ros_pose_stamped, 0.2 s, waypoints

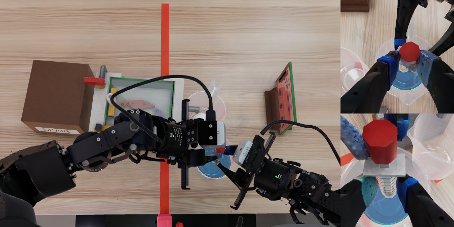R 196 -114 103, 45 74 -51, 86 -52 0, 18. L 198 -106 152, -2 -76 -65, -100 2 1, 18. Camera 44 -13 896, 29 0 -96, -1 -100 0
right_pose: {position: {x: 0.1963, y: -0.1137, z: 0.1034}, orientation: {x: -0.756, y: -0.427, z: -0.433, w: 0.243}}
right_gripper: {position: 0.0179}
left_pose: {position: {x: 0.1980, y: -0.1061, z: 0.1518}, orientation: {x: 0.635, y: -0.647, z: 0.292, w: 0.303}}
left_gripper: {position: 0.0177}

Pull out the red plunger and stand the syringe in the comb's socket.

right_pose: {position: {x: 0.1960, y: -0.1130, z: 0.1039}, orientation: {x: -0.754, y: -0.429, z: -0.433, w: 0.244}}
right_gripper: {position: 0.0048}
left_pose: {position: {x: 0.1980, y: -0.1060, z: 0.1608}, orientation: {x: 0.635, y: -0.648, z: 0.293, w: 0.303}}
left_gripper: {position: 0.0000}
